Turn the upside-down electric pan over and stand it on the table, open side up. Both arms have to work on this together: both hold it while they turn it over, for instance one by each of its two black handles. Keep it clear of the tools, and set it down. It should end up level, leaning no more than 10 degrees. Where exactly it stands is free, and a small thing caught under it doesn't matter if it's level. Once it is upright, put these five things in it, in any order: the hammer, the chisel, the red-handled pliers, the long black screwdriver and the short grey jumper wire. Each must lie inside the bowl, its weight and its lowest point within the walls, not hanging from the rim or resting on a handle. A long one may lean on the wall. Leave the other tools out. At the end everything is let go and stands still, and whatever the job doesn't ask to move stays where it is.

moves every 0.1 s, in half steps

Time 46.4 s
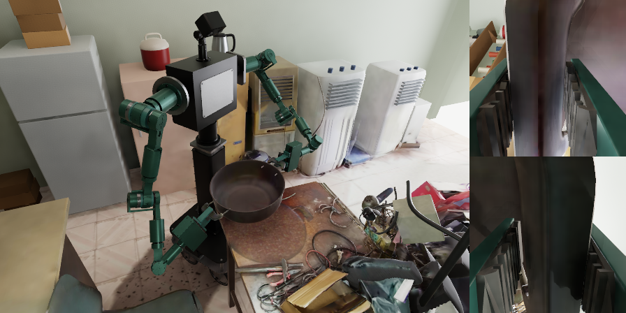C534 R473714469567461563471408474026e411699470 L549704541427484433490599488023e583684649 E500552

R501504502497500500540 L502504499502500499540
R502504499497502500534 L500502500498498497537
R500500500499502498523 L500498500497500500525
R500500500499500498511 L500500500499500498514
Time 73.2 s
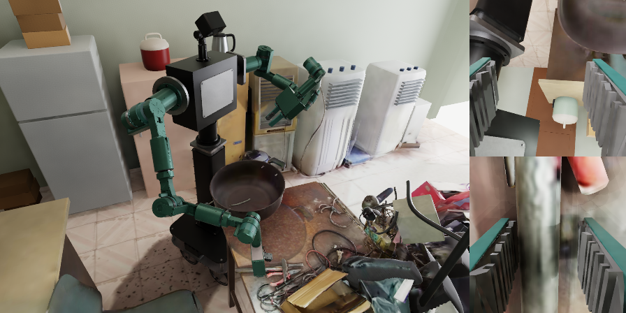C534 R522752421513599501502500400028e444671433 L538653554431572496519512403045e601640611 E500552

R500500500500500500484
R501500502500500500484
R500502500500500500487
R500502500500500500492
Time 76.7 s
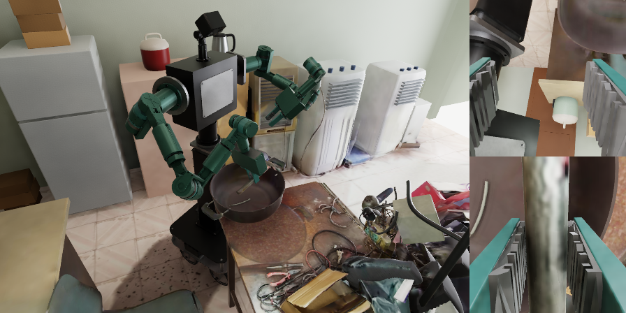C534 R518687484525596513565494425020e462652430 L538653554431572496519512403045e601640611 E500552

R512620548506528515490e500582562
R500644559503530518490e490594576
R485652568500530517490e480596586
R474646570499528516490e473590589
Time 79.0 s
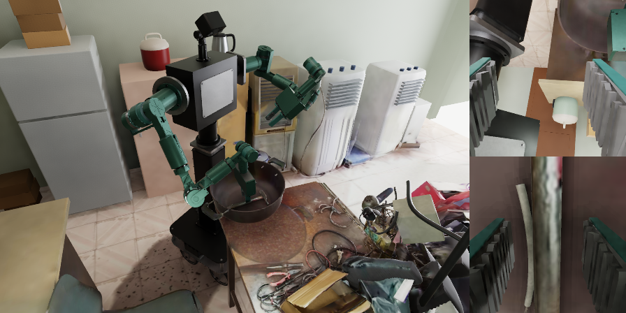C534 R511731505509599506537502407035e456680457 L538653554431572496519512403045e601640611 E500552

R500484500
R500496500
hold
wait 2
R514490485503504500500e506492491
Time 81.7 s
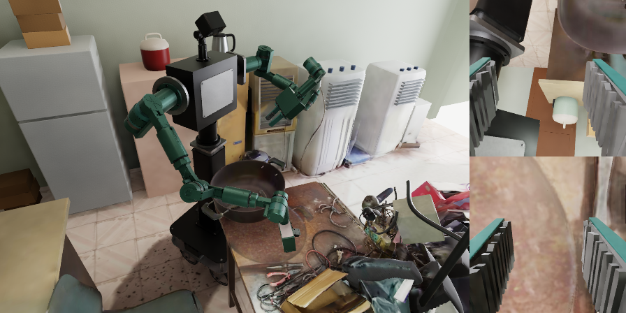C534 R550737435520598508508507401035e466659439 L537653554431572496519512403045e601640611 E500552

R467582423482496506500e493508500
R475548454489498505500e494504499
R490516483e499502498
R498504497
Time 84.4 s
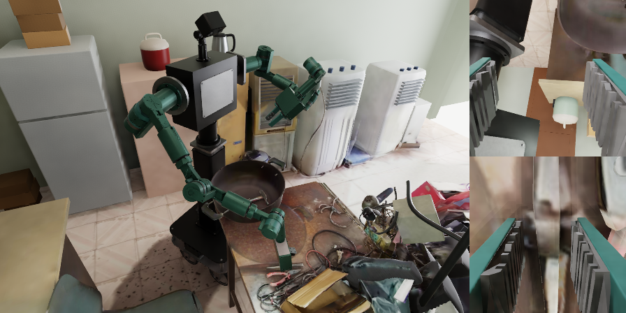C534 R546752427517599502509501400020e468660442 L537653554431572496519512403045e601640610 E500552

R502500499500500500485
R500502500500500500488
R500502500500500500490
R500500500500500500494
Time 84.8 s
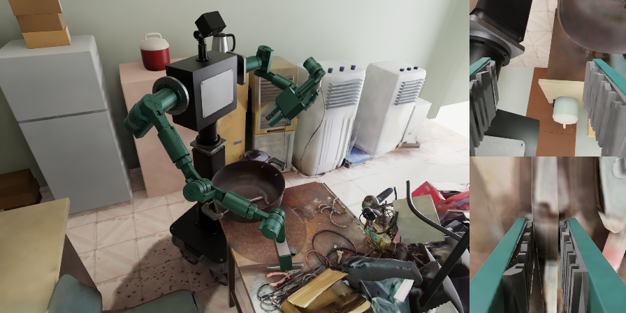C534 R547752427517599502509500400014e468660442 L537653554431572496519512403045e601640610 E500552

R500500500500500500494
R500490500500500500494
R501476502
R500474500
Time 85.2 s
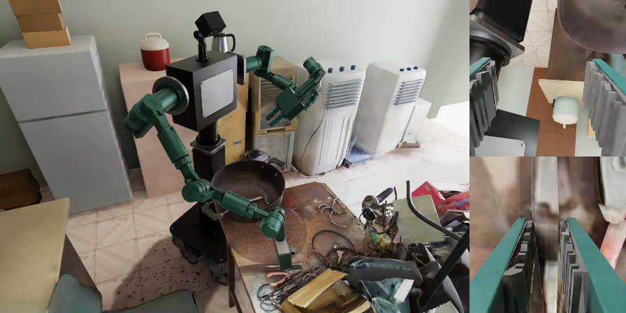C534 R546750427516599502509500400014e467660441 L537653554431572496519512403045e601640610 E500552

R499474498
R499482498
R502494499
hold
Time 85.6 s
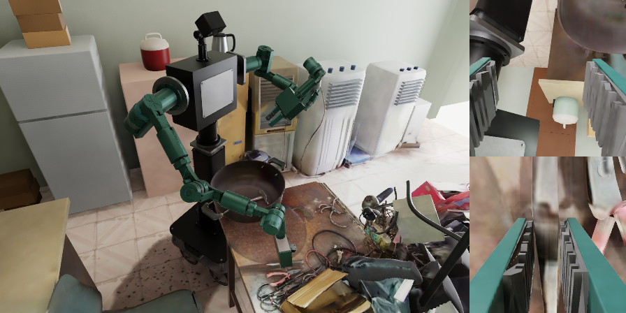C534 R546746427517599502509500400014e466660439 L537653554431572496519512403045e601640610 E500552

hold
hold
hold
R502492506502500499490e496502498
R512468523505496496490e496500495
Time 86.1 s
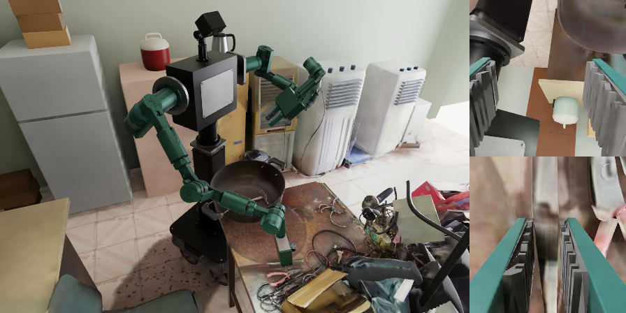C534 R546745428517599503510501401014e466660439 L537653554431572496519512403045e601640610 E500552

R521440549508490494490e497496492
R520414569513486493490e497492490
R512396585515480494490e498490487
R495384595514474495490e497488485
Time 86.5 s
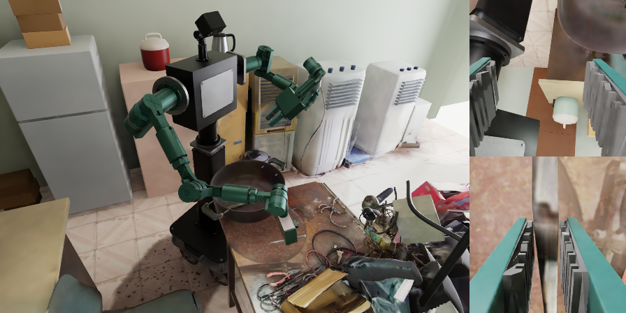C534 R549725444520597515523510403014e465658437 L537653554431572496519512403045e601640610 E500552

R474382600510470497490e496488484
R451388597507466500490e496486484
R434402587506464501490e497488485
R427420570502466503490e495490486
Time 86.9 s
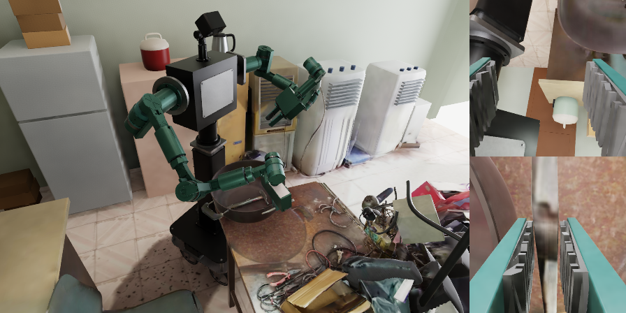C534 R538702464515596525547515413014e464655434 L537653554431572496519512403045e601640611 E500552

R429438551498472504490e497490490
R441456535497478502490e499492491
R466478517497488502490e498496494
R488492504e500498497
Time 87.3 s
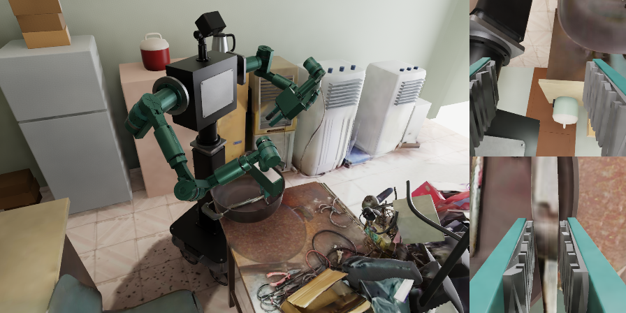C534 R528694471510596525557515419014e464654432 L537653554431572496519512403045e601640611 E500552

hold
hold
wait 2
R496518508498502501490e496510505
R485560528492508503490e492534520
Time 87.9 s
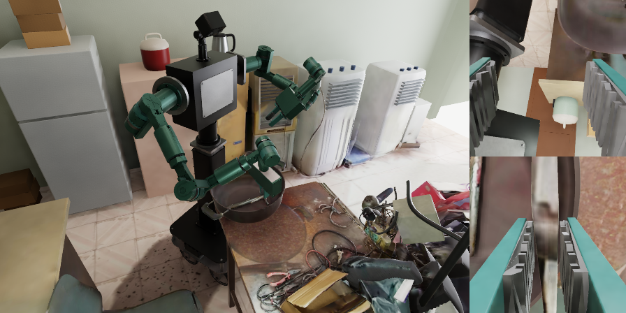C534 R527696472510597523555514418014e463656433 L537653554431572496519512403045e601640611 E500552

R473608554485514506490e485560538
R458636585482516506490e478580558
R446640610484516499490e467592571
R440624629490516493490e456590576
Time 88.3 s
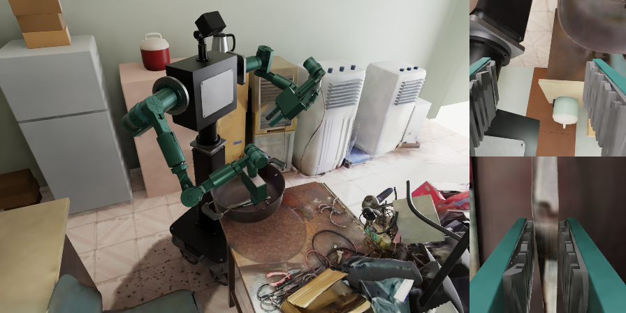C534 R518724491511599509544504410014e457672445 L537653554431572496519512403045e601640611 E500552

R437598639496514488490e450582578
R443564637506512484490e448570572
R452538611508510487490e455550557
R470518571507504493490e474528536
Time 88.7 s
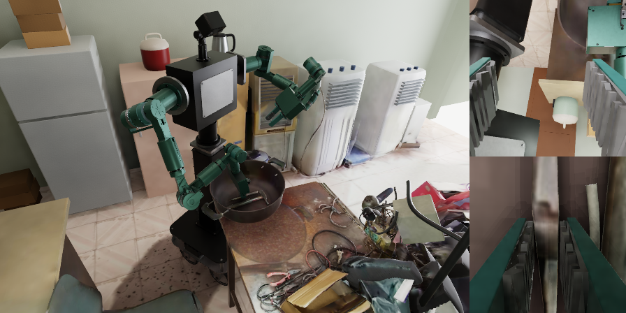C534 R507737517521597510537502407014e448685458 L537653554431572496519512403045e601640611 E500552

R488506528e489510513
R498502504
hold
hold
hold
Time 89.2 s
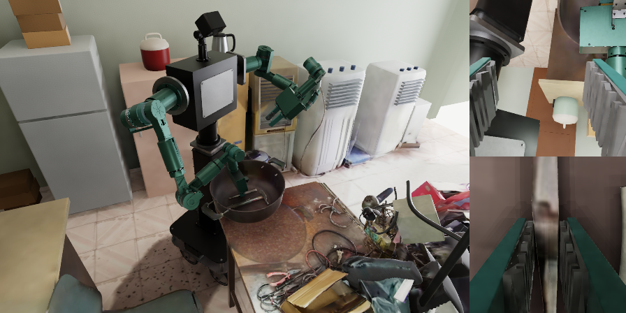C534 R506737519521597511537503407014e447686460 L537653554431572496519512403045e601640611 E500552

R500500500500500500523
R500500500500500500523
R500502500500500500516
hold
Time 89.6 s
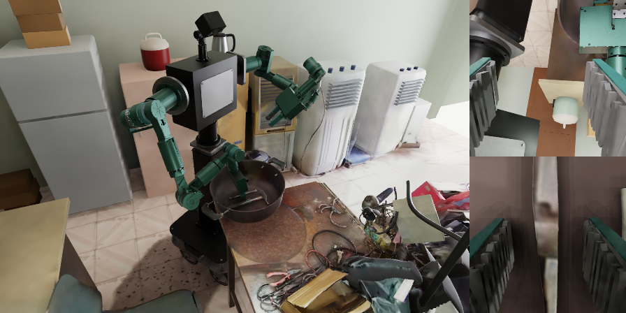C534 R506737519522597512537503407036e447686460 L537653554431572496519512403045e601640611 E500552

hold
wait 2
R499488498
R498476497
R496474498
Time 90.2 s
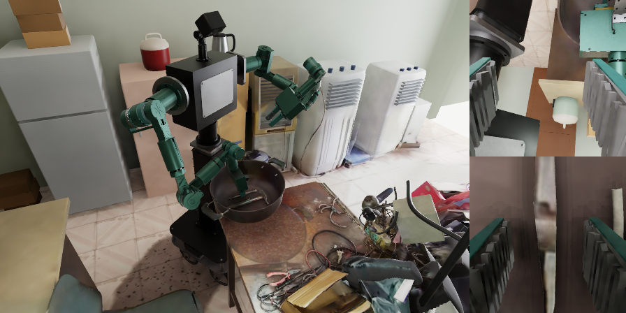C534 R506734519522597512537503407036e448685459 L537653554431572496519512403045e601640611 E500552

R497472500
R499484498
R500496500
hold
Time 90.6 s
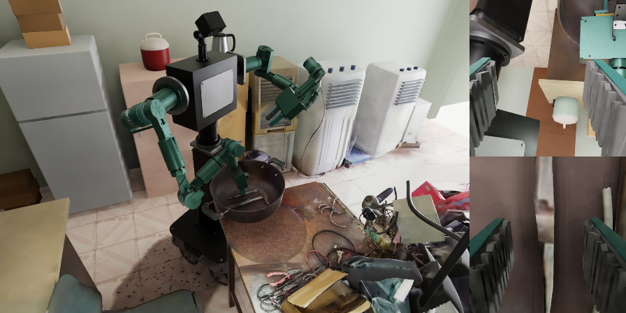C534 R506731518522597511537503407036e451683458 L537653554431572496519512403045e601640611 E500552

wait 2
R526484474498504497500e515488489
R589438411494510492500e547456459
R647376352493516487500e577416432
R665320329496518481500e585388419
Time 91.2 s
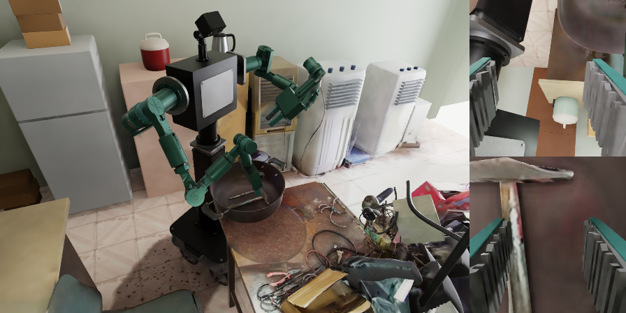C534 R528712497530595506528498404036e460673450 L537653554431572496519512403045e601640610 E500552

R636308353501516477500e566388428
R583358406503510483500e539422452
R530440463503504493500e513468481
R505488494
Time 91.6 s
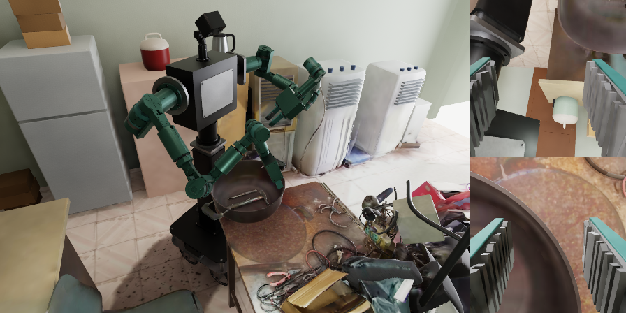C534 R543687480539592506522497402036e469658441 L537653554431572496519512403045e601640611 E500552

hold
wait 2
R502506496e499502498
R511516485500500503500e495502496
R521532468502502506500e494502495
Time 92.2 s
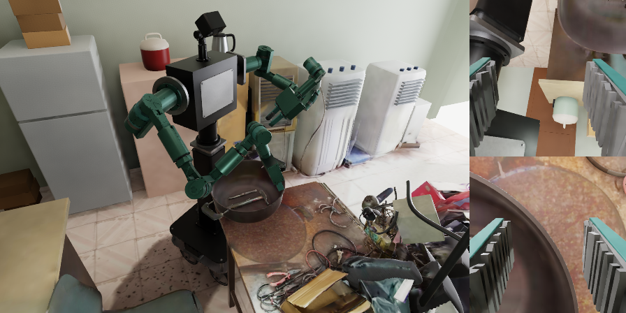C534 R544690478538592506522497402036e468658440 L537653554431572496519512403045e601640611 E500552

R527548451503504508500e490504493
R528562433501504509500e489504491
R526574420501504512500e487504489
R520590404502508513500e486504488
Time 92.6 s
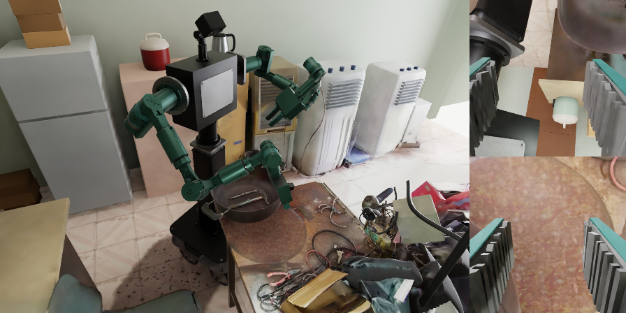C534 R550705462530595506519500402036e466659438 L537653554431572496519512403045e601640611 E500552

R510598394501508512500e485504486
R495604387499508513500e485504486
R484606388499508513500e486504488
R469604392499508513500e486504488
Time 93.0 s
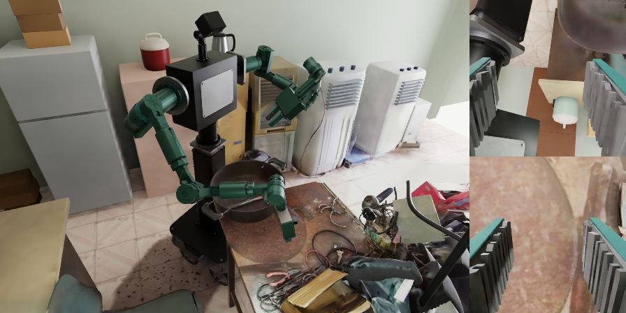C534 R548727439522598505514502401036e463660436 L537653554431572496519512403045e601640611 E500552

R457596400498508511500e486504488
R452586409495506511500e487504489
R455570427497504510500e491502491
R461552446499504508500e494502495
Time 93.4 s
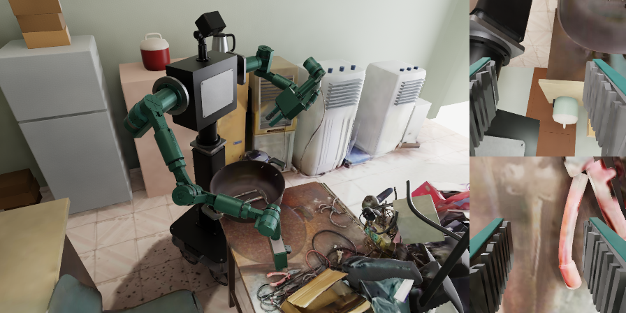C534 R539744421514599502510501400036e461660434 L537653554431572496519512403045e601640611 E500552

R478528469e495502496
R492510489e495502496
hold
hold
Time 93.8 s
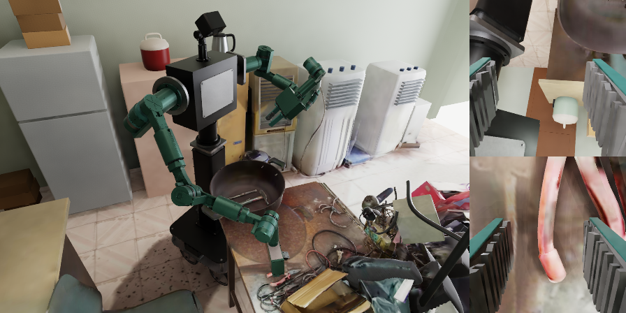C534 R537747418513599502509501400036e460660434 L537653554431572496519512403045e601640611 E500552

hold
hold
R501504502500500500492
R501510502500500500492
R500510500500500500493
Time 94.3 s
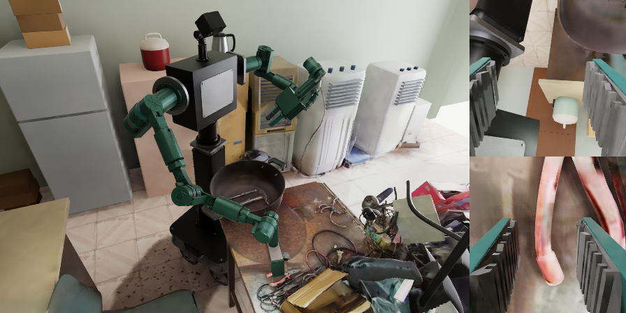C534 R537747418513599501509500400028e460660434 L537653554431572496519512403045e601640611 E500552

R500508500
R500510500
R501510502
R501510502500498500500
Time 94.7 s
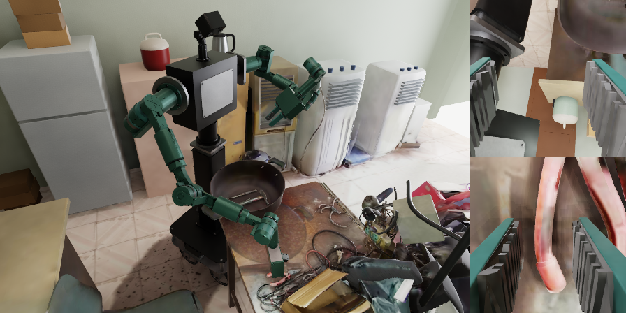C534 R537749418513599501509500400026e461660435 L537653554431572496519512403045e601640611 E500552

R501508502
R500508500
R500508500
R500510500
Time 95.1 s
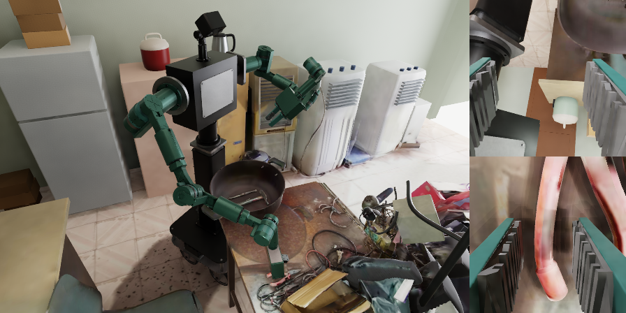C534 R537751418513599502510500400025e461661435 L537653554431572496519512403045e601640611 E500552

R501510502
R501506502500498500500
hold
hold
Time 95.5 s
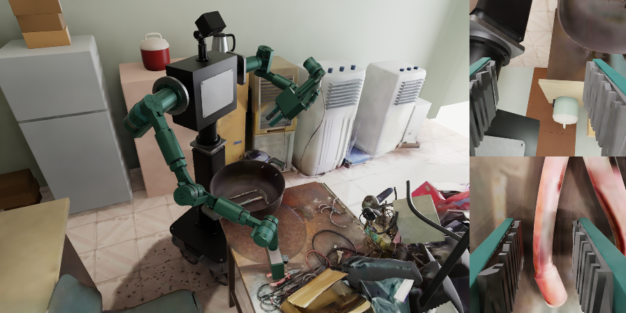C534 R537752418513599502511500401025e462661436 L537653554431572496519512403045e601640610 E500552

hold
hold
R500502500500500500492
R500502500500500500492
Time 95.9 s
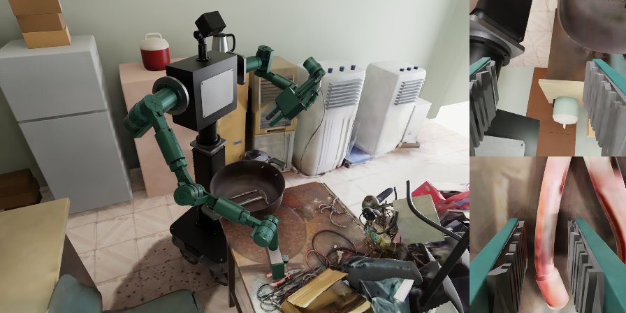C534 R537752418514599502511501401020e462661436 L537653554431572496519512403045e601640610 E500552

R500500500500500500486
R500500500500500500487
R500502500500500500490
R500502500500500500494
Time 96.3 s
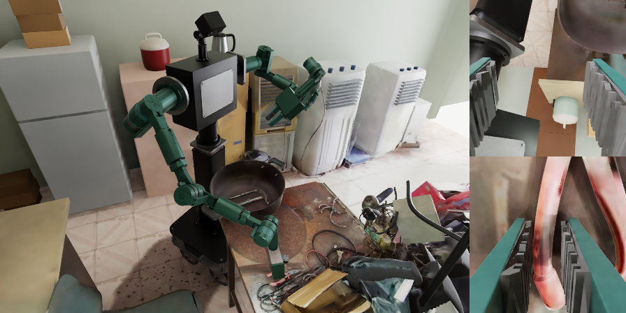C534 R537752418514599502511500401015e462661436 L537653554431572496519512403045e601640610 E500552

R500500500500500500494
R500488500500500500494
R500476500
R500474500
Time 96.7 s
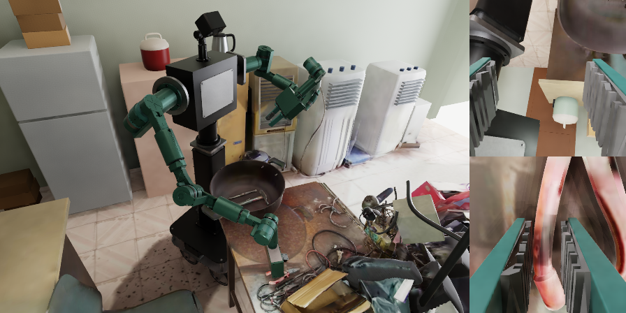C534 R536750419513599502511500401015e461661435 L537653554431572496519512403045e601640610 E500552

R500474500
R500482500
R500494500
hold
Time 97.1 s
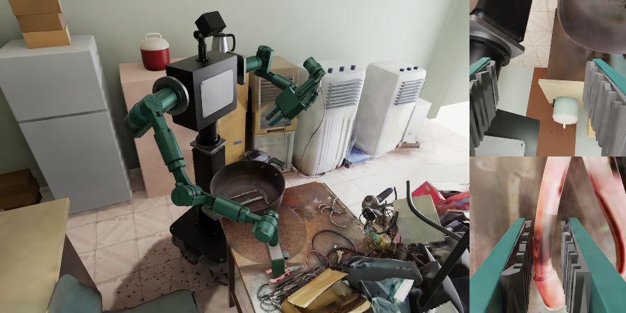C534 R537747419513599502511500401015e460660434 L537653554431572496519512403045e601640610 E500552

hold
hold
R504496502e499500498
R514482512500498497490e499500498
R524464527500496493490e498500497
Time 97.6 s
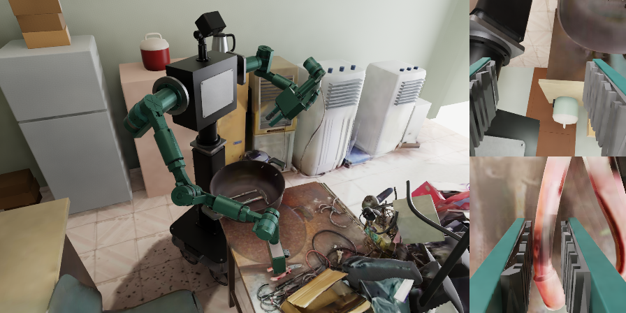C534 R539744421515599502512500401015e460660434 L537653554431572496519512403045e601640610 E500552

R532446541501496492490e496498495
R534434554500494490490e499496496
R531424567500490490490e498496494
R523416577500488490490e501494494
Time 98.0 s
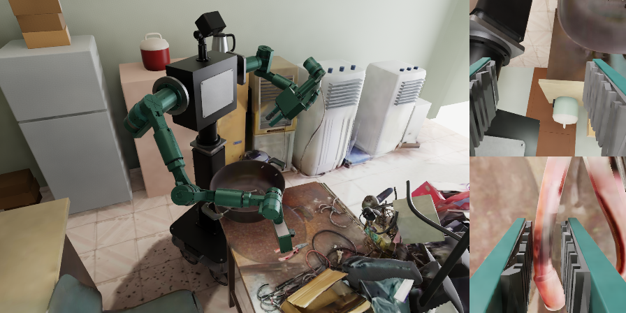C534 R546728434522598504517500401015e460659433 L537653554431572496519512403045e601640611 E500552

R514412588499488488490e500494493
R502412595497486490490e500494493
R486418594499486491490e501492494
R472424594499486491490e500492493
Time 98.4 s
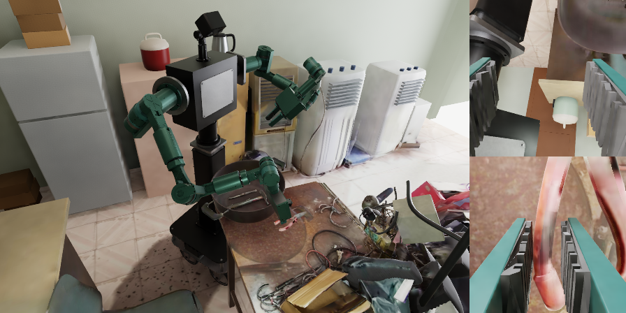C534 R544710454528596505527497404015e460657431 L537653554431572496519512403045e601640611 E500552

R458432589497484492490e500492493
R450440581496484495490e501492494
R444450570495486496490e502494496
R443458561494486495490e499494496
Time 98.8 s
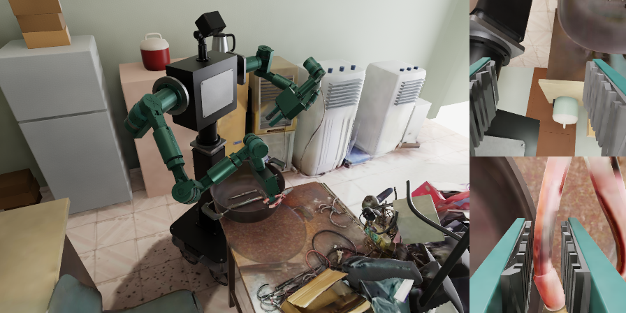C534 R533697471532595505537493407015e459656430 L537653554431572496519512403045e601640611 E500552

R446468549494488495490e499496496
R453478534495492496490e499496496
R465484523496494498490e499496496
R479492512e500498500
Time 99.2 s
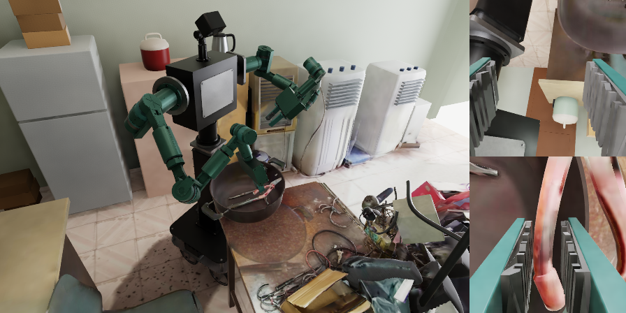C534 R524693478533594504542489410015e459655429 L537653554431572496519512403045e601640611 E500552

R494498505e500500500
hold
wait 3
R500526507504504502490e493518507
R494592526511516509490e477560529
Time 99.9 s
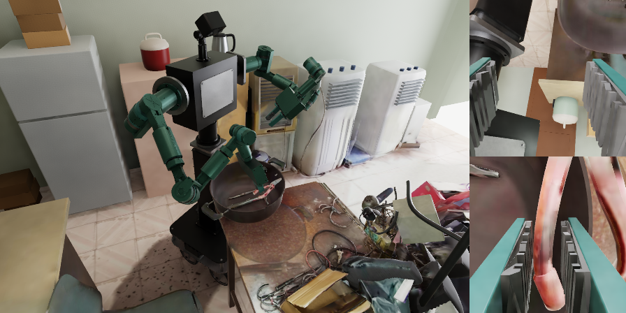C534 R524697479533594505539491408015e457659431 L537653554431572496519512403045e601640611 E500552

R479662547514528517490e457598556
R457696560515532521490e439612573
R440684563512528521490e434600572
R447622543505518514490e450564551
